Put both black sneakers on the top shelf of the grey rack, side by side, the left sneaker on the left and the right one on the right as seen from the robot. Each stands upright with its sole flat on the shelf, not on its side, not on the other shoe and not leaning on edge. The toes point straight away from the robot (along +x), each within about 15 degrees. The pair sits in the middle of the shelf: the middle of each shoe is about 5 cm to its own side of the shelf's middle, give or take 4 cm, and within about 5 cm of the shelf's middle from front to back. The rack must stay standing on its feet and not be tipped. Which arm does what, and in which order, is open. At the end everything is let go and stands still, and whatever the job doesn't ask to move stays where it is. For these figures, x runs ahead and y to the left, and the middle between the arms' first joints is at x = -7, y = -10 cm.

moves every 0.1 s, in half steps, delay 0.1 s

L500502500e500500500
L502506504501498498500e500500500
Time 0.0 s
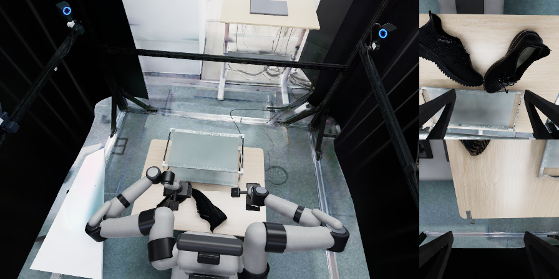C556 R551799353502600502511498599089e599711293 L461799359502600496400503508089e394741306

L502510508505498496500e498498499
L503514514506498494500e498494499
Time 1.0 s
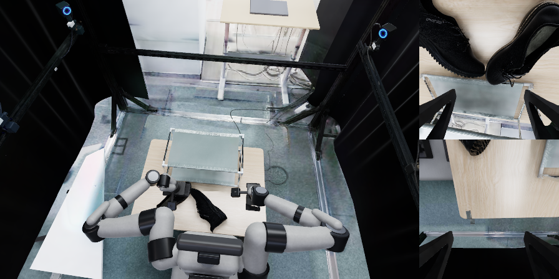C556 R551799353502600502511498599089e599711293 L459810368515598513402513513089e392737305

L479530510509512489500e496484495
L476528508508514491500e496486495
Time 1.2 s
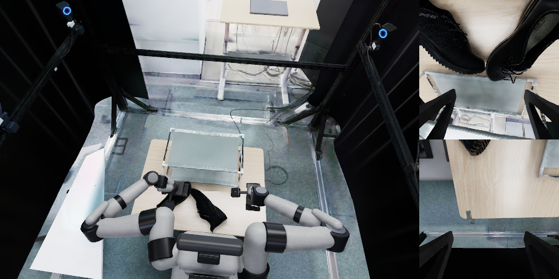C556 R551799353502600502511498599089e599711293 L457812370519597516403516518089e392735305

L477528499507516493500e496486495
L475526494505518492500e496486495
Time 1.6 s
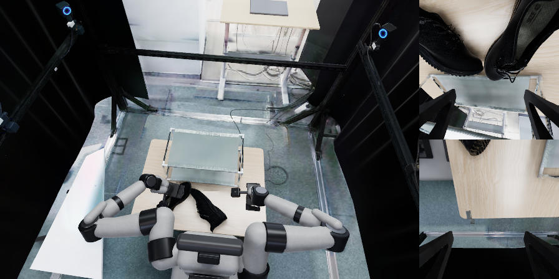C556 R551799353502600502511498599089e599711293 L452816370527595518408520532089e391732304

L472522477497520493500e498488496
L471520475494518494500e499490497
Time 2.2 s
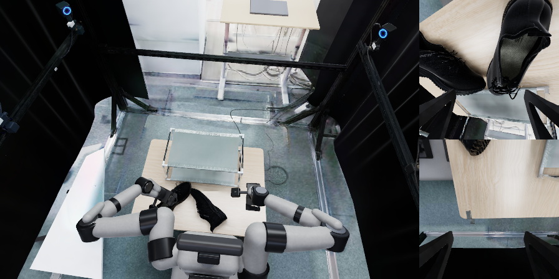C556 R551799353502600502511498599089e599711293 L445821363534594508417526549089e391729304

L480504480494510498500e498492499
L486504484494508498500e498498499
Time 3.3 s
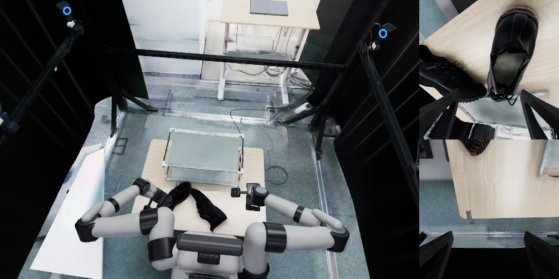C556 R551799353502600502511498599089e599711293 L441824360533594503420527554066e391729303

L513530499499500497479
L507522500501500498489
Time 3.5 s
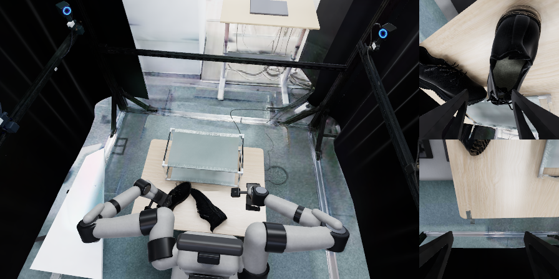C556 R551799353502600502511498599089e599711293 L442826360534594503420527554043e391732303

L509522501501500498495
L508526503500500500494
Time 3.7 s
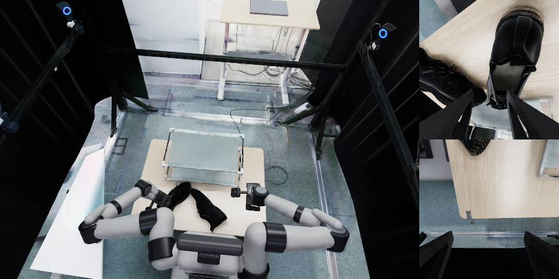C556 R551799353502600502511498599089e599711293 L442828360534594503420527554042e391735303

L511524502499500497495
L513524499
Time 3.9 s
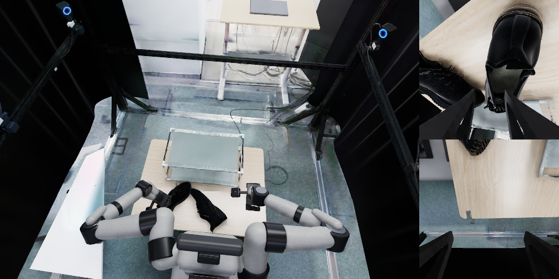C556 R551799353502600502511498599089e599711293 L443831360534594503420527554038e392738303

L510528499
L513532499
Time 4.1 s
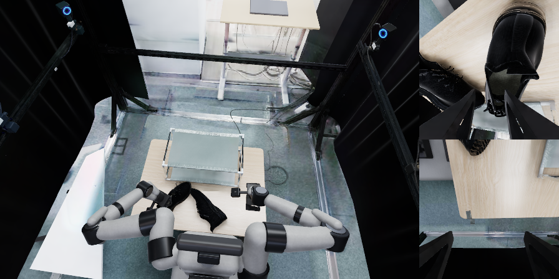C556 R551799353502600502511498599089e599711293 L443833361534594504420527554038e393740303

L512524496
L513524494
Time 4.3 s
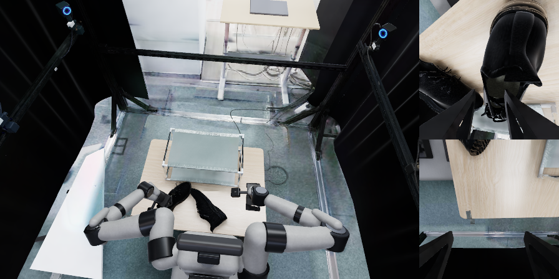C556 R551799353502600502511498599089e599711293 L444835361534594504420527554038e393743303

L510528495
L511528493e509512508
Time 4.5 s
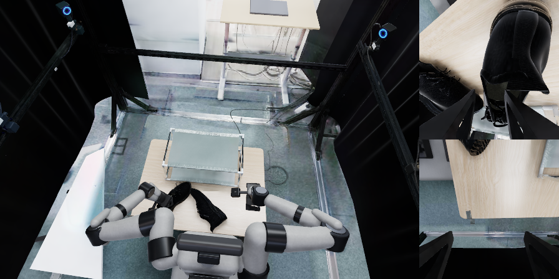C556 R551799353502600502511498599089e599711293 L444837362534594504420526554038e394745303

L513526491498500499489e510506511
L509516508503500499489
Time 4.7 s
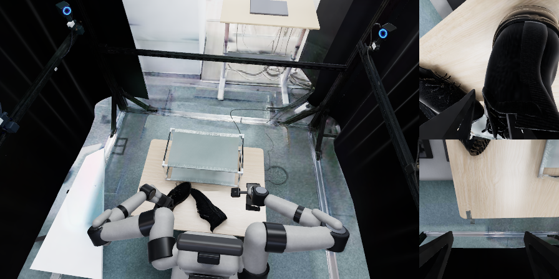C556 R551799353502600502511498599089e599711293 L445841358535594501421529554033e395746303

L503508514502500501467
L507504504501500498473
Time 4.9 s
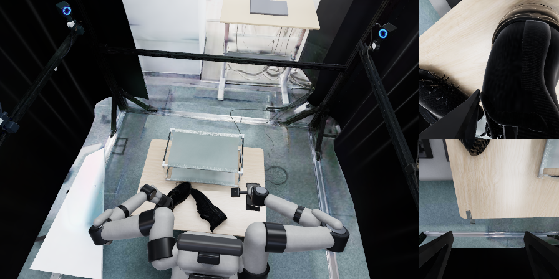C556 R551799353502600502511498599089e599711293 L445842360535594502421528554014e395747304

L503498507503500499486
L497500508503500502492
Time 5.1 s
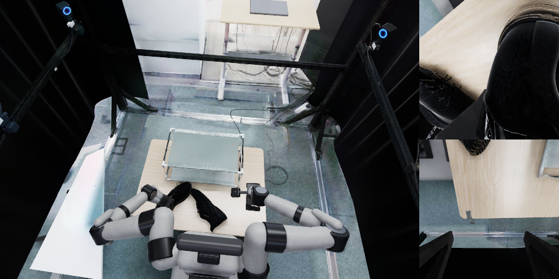C556 R551799353502600502511498599089e599711293 L446842359536593501421529554008e396747304

L498500506503500502492
L497500508503500502492
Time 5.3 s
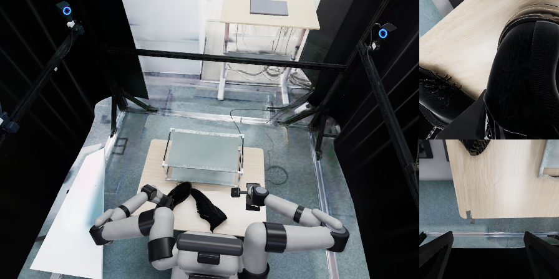C556 R551799353502600502511498599089e599711293 L446842359536593501421529554008e395747304

L501480498503494502492
L507460488502490501492
L513428468499486497492
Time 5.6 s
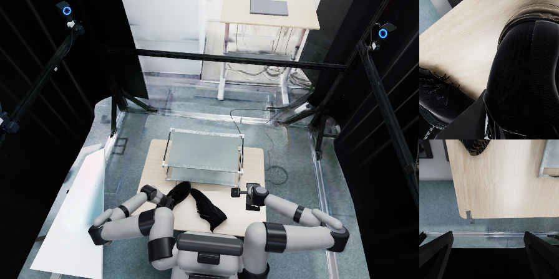C556 R551799353502600502511498599089e599711293 L446839358533594503418527550008e394742303

L525406461500482496492
L529398462499480497492
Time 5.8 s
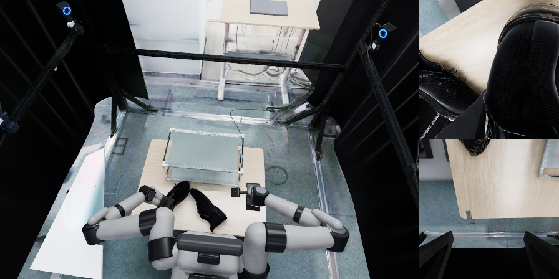C556 R551799353502600502511498599089e599711293 L449830355536593507416529545008e391732303

L533400466498480499492
L546396479499480497492
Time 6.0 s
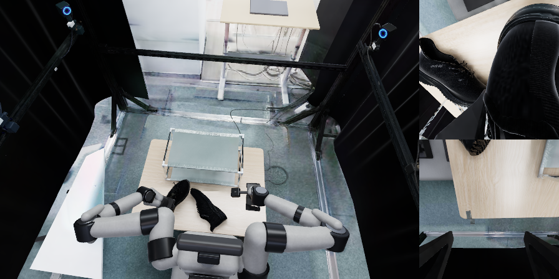C556 R551799353502600502511498599089e599711293 L452821351535593508412530538008e391720302

L554394489499480497492
L556398493500480496492
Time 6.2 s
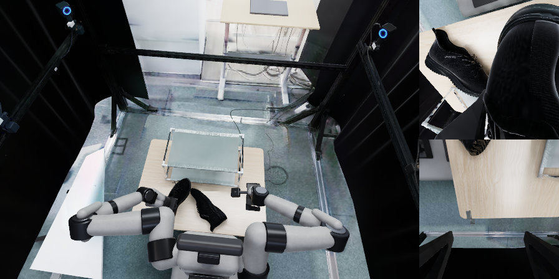C556 R551799353502600502511498599089e599711293 L457811350535593511410530531008e391711301

L559398492500482496492
L564394496502482497492
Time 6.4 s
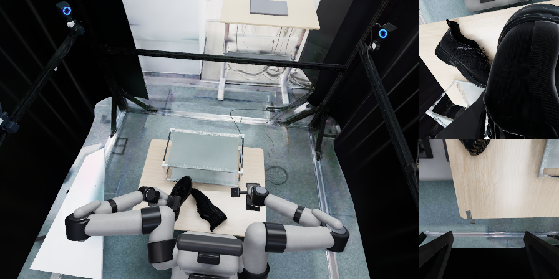C556 R551799353502600502511498599089e599711293 L461803347534593511408532522008e393704299

L572384510508482495492
L572384510509482494492
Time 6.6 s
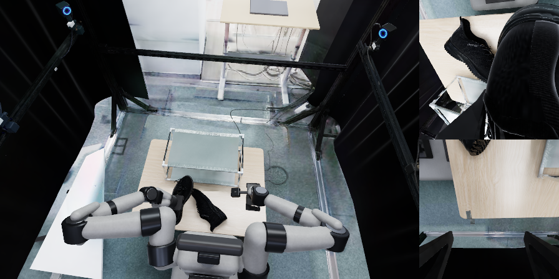C556 R551799353502600502511498599089e599711293 L467794346534593514406532515008e394699295

L570388506506484494492
L546426506505492496492
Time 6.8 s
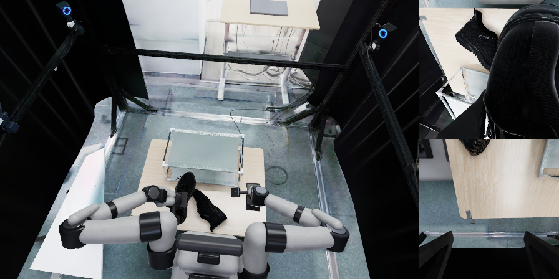C556 R551799353502600502511498599089e599711293 L473784346534593516406533507008e396695292

L525466506505502496492
L508494498
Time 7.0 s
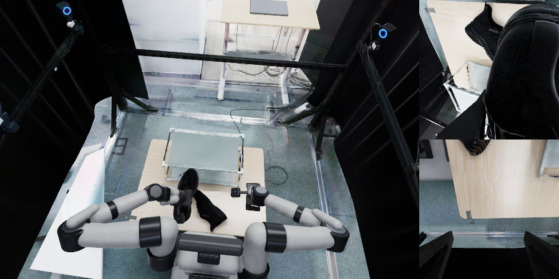C556 R551799353502600502511498599089e599711293 L475780347534592519406533508008e397694291

L509498494
L509498494
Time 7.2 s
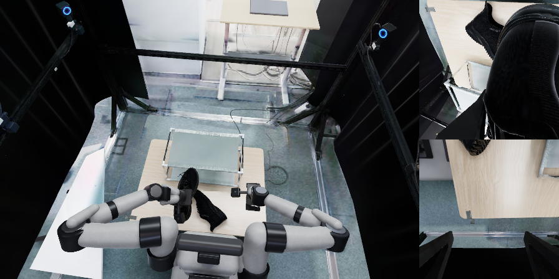C556 R551799353502600502511498599089e599711293 L476780347534592519406533508008e397694291

L508498495
L507498497
L505498496
L505498496
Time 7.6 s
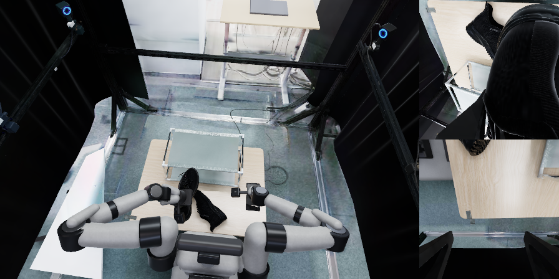C556 R551799353502600502511498599089e599711293 L476780347535592519406534509008e397694291

hold
hold
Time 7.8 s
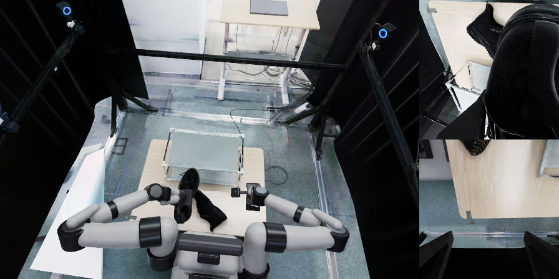C556 R551799353502600502511498599089e599711293 L476780347535592519406534509008e397694291

hold
L498502503e499502502
L493506515502502504492e499504509
L484512533504504505492e499510521
